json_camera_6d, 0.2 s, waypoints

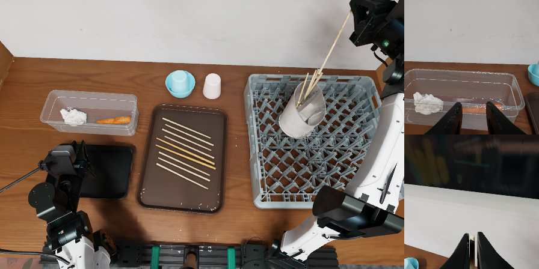R 326 -277 528, -34 -81 48, 94 -27 22, 5. L -340 29 691, -3 -87 50, 100 -1 4, 19. Camera 869, 3 -43 -90
{"right": {"position": [0.326, -0.277, 0.528], "rotation": [0.049, -0.525, -0.850, 0.939, -0.267, 0.219], "gripper": 0.005}, "left": {"position": [-0.340, 0.029, 0.691], "rotation": [0.030, -0.498, -0.866, 0.999, -0.014, 0.043], "gripper": 0.019}}

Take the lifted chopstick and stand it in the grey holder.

{"right": {"position": [0.327, -0.275, 0.527], "rotation": [0.041, -0.523, -0.852, 0.934, -0.282, 0.218], "gripper": 0.000}, "left": {"position": [-0.342, 0.031, 0.695], "rotation": [0.029, -0.510, -0.860, 0.999, -0.022, 0.047], "gripper": 0.020}}
